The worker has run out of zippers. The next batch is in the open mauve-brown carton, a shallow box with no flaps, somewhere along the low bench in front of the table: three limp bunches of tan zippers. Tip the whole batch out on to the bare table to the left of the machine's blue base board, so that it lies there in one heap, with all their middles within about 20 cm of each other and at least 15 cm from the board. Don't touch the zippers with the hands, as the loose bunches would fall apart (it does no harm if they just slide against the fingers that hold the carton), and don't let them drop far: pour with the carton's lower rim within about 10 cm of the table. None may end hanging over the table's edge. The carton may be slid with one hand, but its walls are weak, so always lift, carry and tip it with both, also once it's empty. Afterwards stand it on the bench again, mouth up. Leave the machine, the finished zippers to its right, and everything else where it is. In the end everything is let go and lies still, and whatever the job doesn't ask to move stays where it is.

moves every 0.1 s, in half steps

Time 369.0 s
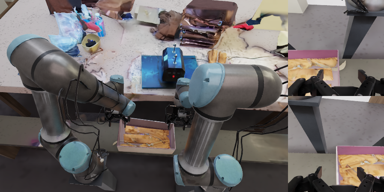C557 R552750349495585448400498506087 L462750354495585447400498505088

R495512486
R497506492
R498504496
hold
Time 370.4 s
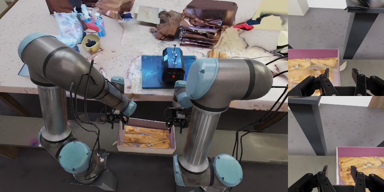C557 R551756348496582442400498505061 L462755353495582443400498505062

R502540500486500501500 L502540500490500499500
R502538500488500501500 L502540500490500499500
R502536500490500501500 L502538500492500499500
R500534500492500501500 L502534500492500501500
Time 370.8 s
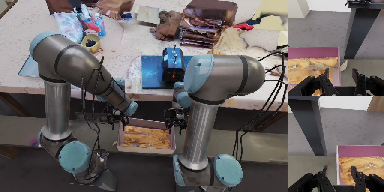C557 R552760347495578438400498505061 L463759353495580440400498505062

R500532500492500499500 L502532500494500502500
R500530502494500500500 L502530500
R500526502494500500500 L502526500496500500500
R500524502 L500524500
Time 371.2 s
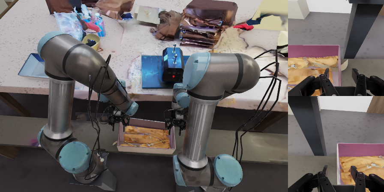C557 R552764347495577436400499505061 L463763353495578438400498505062

R500520500 L500520500496500500500
R500518500496500500500 L500518500
R500516500 L502516500
R500516502 L502516500
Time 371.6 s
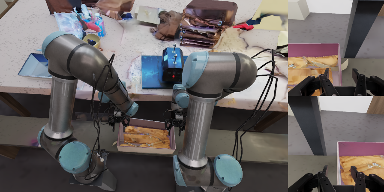C557 R552766347495575435400499506061 L463765353495577437400498505062

R500514502496500502500 L502514500498500500500
R500514502 L502514500
R500512502 L500512500
R500510500 L500510502
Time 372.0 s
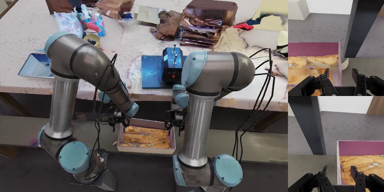C557 R552768347495575434400498505061 L463767353495577436400498505062

R500510500 L500510502498498500500
R500510500 L502510502
R500510502 L502508500
R500508502498500500500 L502508500
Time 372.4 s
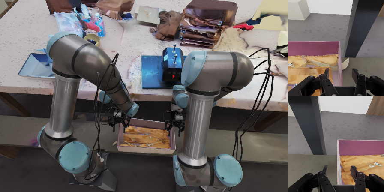C557 R552769347495574433400498505061 L463768353495576436400498505062

R500508502 L502508500
R500508502 L500508500498500500500
R500508500 L500508500
R500508500 L500508500
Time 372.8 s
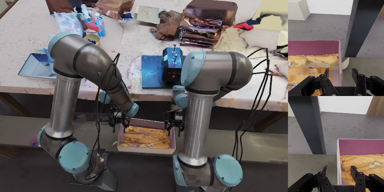C557 R552770347495574433400498505061 L463769353495576435400497505062

R500508500 L500508500
R500508502 L500508500
R500506502498500500460 L502506502498500498460
R500504502498500500460 L502504502498500498460
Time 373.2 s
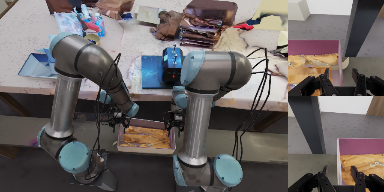C557 R552771347495574433400498505061 L463770353495576435400497505062

R500502502498500500460 L502502502500500498460
hold
R500500500500500500460 L500500500500500500460
R500500500500500500466 L500500500500500500464
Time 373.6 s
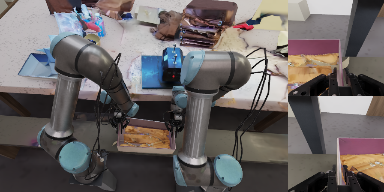C557 R552771348495573432400498505021 L463770353495576435400498505022

R500500500500500500478 L500500498500500500478
R500500500500500500478 L500500498500500500479
R500500500500500500487 L500500498500500500487
R500500500500500500494 L500500500500500500495
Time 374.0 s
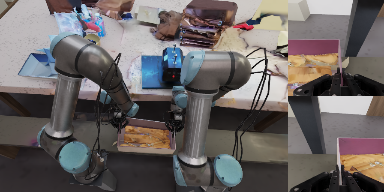C557 R552771348495573432400498505006 L463770353495576435400498505005

R500500500500500500494 L500500500500500500495
R500500500500500500494 L500500500500500500495
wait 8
R494482498 L494482498
R488466497 L490466497
R466442498 L468442498
R448422498 L448422498
R418404498 L420406500
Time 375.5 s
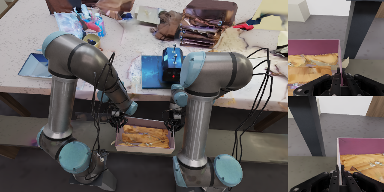C557 R548766347495573432400499505006 L459764353495576435400498505005

R396394500 L396394502
R375388503 L377388505
R365384504 L365386506
R359384510 L359386512
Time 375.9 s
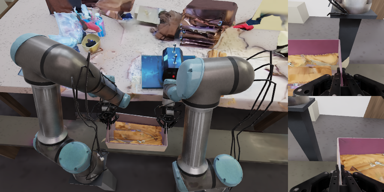C557 R537755347495573432400499505006 L448753353495576435400498505005

R391410510 L391412510
R389412514 L391414516
R386412522 L388412524
R376404529 L377406533
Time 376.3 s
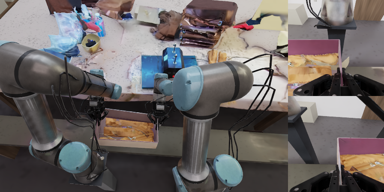C557 R521742349495573432400499505006 L432741355495576435400498505005

R365398536 L367400540
R359394542500502500494 L360396546
R391418534 L391420536
R389418536 L391418538
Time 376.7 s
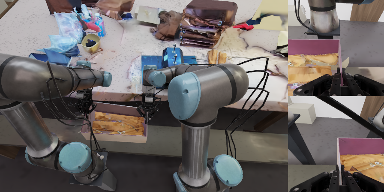C557 R505731354495573432400499506006 L417730360495576435400498505005

R387418538 L387416540500502500495
R380410547 L380406549
R373400557 L373398559
R380394573 L382392576
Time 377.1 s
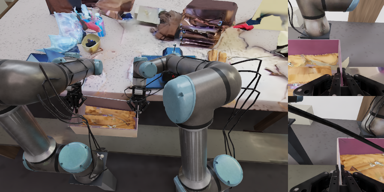C557 R492720359495573432400499506006 L403719366495576435400498506005

R389390588 L389388590
R408390606 L410388608
R425390619 L425390623
R440392632 L442392634
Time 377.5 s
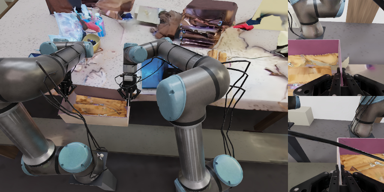C557 R481709369495573432400499506006 L392708376495576435400498506005

R454394639 L454394641
R464402634 L464402636
R471410626 L471410626
R481436591 L481434593
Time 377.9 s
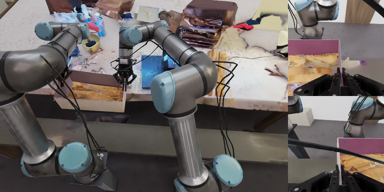C557 R475695387495573432400499506006 L387694394495576435400498506005

R488458559 L487456561
R494478534 L494476534
R497488516 L497488516
R499494508 L497494508
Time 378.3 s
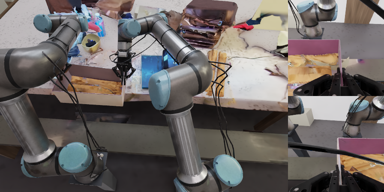C557 R474691393495573432400499506006 L385690400495576435400498506005

R500498504 L500496504
hold
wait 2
R501500512508502501494 L501500512508500501495
R502502522516502499494 L500500522514500499495
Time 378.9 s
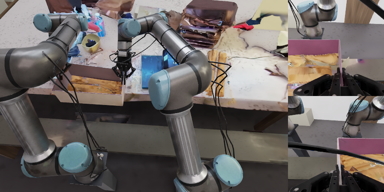C557 R474691393495573432400499506006 L385690400495576435400498506005

R503502534524502500494 L502500532524500500495
R505498542530500498494 L503500540528500498495
R505498546532500498494 L503500542532500498495
R504498548534500497494 L503500546534502499495
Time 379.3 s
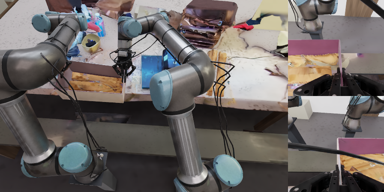C557 R474692398495580441400498507006 L386690405495582444400498506005

R504498548534500497494 L503500546534502499495
R504498548534500497494 L502500548534500499495
R504498550536500497494 L502500548534500497495
R504498550536500499494 L502498548536500497495
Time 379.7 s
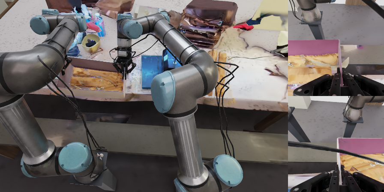C557 R475692404496587451400499506006 L386691410496589454400498506006

R504498550536500499494 L502498548536500497495
R504496550536500499494 L502498548536500499495
R504496550536500499494 L502498548536500499495
R504496550534500497494 L502498548534500499495
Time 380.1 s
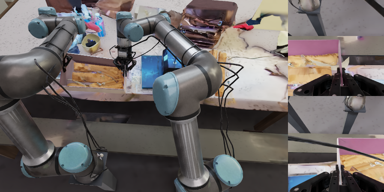C557 R475693411496594466400498506006 L387691417497595470400498505006

R504496550534500497494 L502500548534500499495
R504496550534500497494 L502500548534500499495
R504496548534500497494 L502498548534500497495
R504496548536500499494 L502498548536500497495
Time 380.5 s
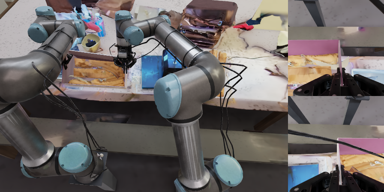C557 R475693417498598480400499506006 L387691423498599483400499505006

R504496550536500499494 L502498548536500497495
R504496550536500499494 L502498548536500499495
R504496550536500499494 L500498548536500499495
R504496550536500497494 L500498548534500499495
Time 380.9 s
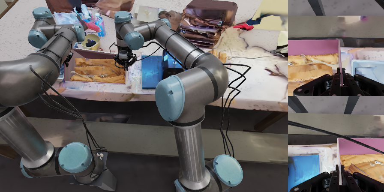C557 R476693423498600494400499506006 L387691429499600498400499505006

R502494550534500497494 L500498548534500499495
R504494550534500497494 L500498548534500499495
R504496550532500498494 L502498548532500498495
R504496548532500498494 L502498548532500498495
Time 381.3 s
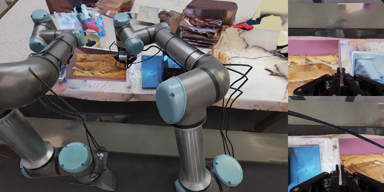C557 R476693429499600508400499505006 L388691435499599512400499505006

R504496548532500498494 L502498548532500498495
R504496548530500498494 L500500548530500498495
R502496548530500498494 L501500546530500498495
R502498550530500498494 L500500548530500498495
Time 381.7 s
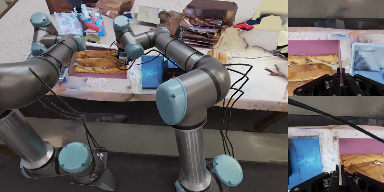C557 R477693435500598521400499505006 L388691441500597524400499505006

R504498550530500498494 L500502548530500498495
R504500550530500498494 L500504548528500498495
R504500550530500498494 L501504546528500498495
R504504550528500498494 L501506546528500498495
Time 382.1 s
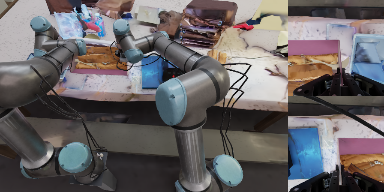C557 R477692442500594533400499505006 L388691447501593536400499505006

R504504548528502498494 L501506546528500498495
R504504548530502498494 L501506546530500498495
R504504548530502496494 L500506548530500498495
R504504548530500496494 L501506546532500498495
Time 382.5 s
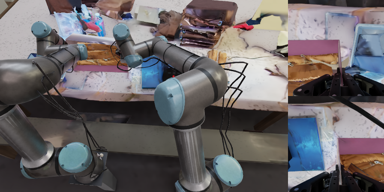C557 R477693448501590544400499505006 L389692453502588547400500505006

R504504548532500496494 L501506546532498496495
R504504548532500496494 L501506544532498496495
R503504544532500498494 L501504542532498496495
R503504536528500498494 L499504536528500498495
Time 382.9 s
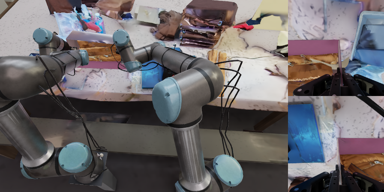C557 R477693454502583556400499505006 L389692459503581558400500505006

R503504534530500498494 L500504532530500498495
R504504530530500498494 L500504530530500498495
R504504528532500498494 L500504528532500498495
R504504526530500498494 L500504526530500498495
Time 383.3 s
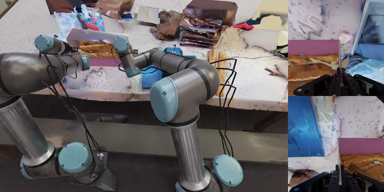C557 R478694457503576564400499505006 L389692462504574567400500505006

R503502520524500498494 L499504518526500498495
R503502518528502498494 L499504516528500498495
R503502518530502496494 L499504516530500498495
R503502518534502497494 L499504516532500498495
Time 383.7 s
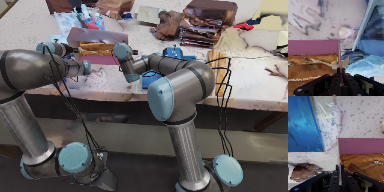C557 R478694460503567574400500505006 L389693465504564576400501505006

R503502516532500496494 L499502514532498498495
R503502514534500497494 L499502512534498499495
R503502512534500499494 L499504510534498497495
R503502510534500499494 L499504508536500497495
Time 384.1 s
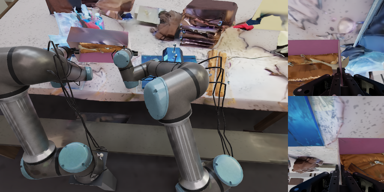C557 R478694463504556583400500505006 L390693467504553585400501505006

R501502508528500498494 L500502506528500498495
R502502506532500498494 L498502504532500498495
R502502504536500497494 L498504502536500499495
R502502502538500497494 L498504500538500497495
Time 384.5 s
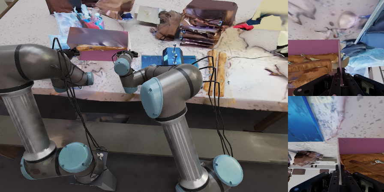C557 R478694464504546589400500505006 L390693468505543590400501505006

R502502498538502497494 L498504498538500497495
R502502496538502497494 L498504496538500497495
R502500496536502499494 L498502494536500497495
R502500496528500498494 L498502496528500498495
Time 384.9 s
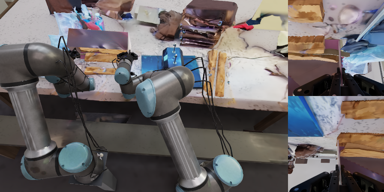C557 R478694464505531595400501505006 L390694468506528596400501505006

R502500494524500500494 L498500494526500498495
R502500494524500500494 L498502494524500500495
R502500494522500500494 L498500494522498500495
R501500492522500500494 L497502492522498500495
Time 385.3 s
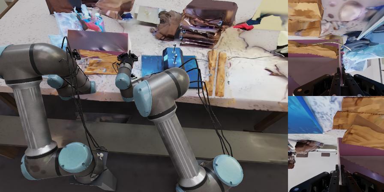C557 R478695463505520598400501505006 L390694468506516599400501506006

R501498492520502499494 L497502492520498499495
R501498492520502497494 L497502492520500497495
R501498492518502499494 L499502492518500499495
R502498494514500499494 L498500494512500499495
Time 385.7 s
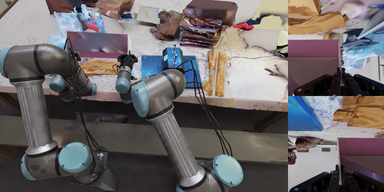C557 R478695462505512599400501505006 L390695467506508600400501505006

R502500496508500499494 L498500494508500499495
L498500496
L498500498
hold
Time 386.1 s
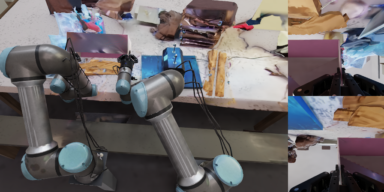C557 R478695462505509599400501505006 L390695467506506600400502506006

hold
hold
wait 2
R501484508 L497482508
R503468516 L499466516
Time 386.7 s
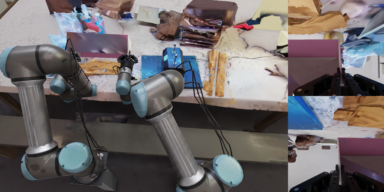C557 R478694462505509599400501505006 L390694467506505600400502506006

R502444530 L500442528
R505420540 L501420538
R504404528486502503494 L502406528486500501495
R505396514470502504494 L501398514470500504495
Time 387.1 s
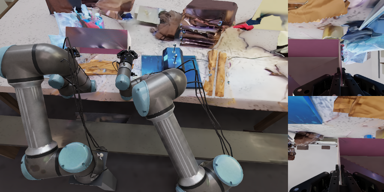C557 R478687466505511599400502505006 L390686470506507600400502506006

R503414492466502503494 L501416492464500503495
R504434474464500503494 L500438474462500503495
R503456462466500503494 L499458460466500503495
R501470454468500504494 L497472454468500504495
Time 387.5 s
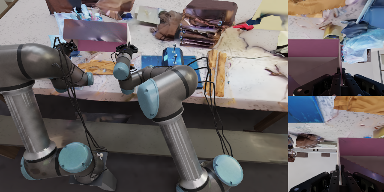C557 R478679465505523597400501505006 L390678469506520598400502506006

R501478454472500502494 L497480454472500502495
R500484452472500502494 L496486452472500502495
R500488452474502502494 L496490452472500502495
R500490450472502502494 L496494450472500502495
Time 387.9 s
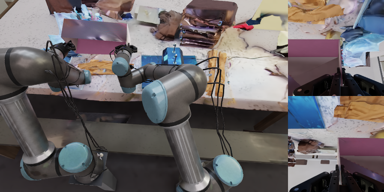C557 R478677459505536593400501505006 L389676463506533594400501505006

R500492448472502502494 L496494450472500502495
R500494450474500502494 L496496450474500502495
R500494450474500502494 L496496450474500502495
R500496450474500502494 L496498450472498502495
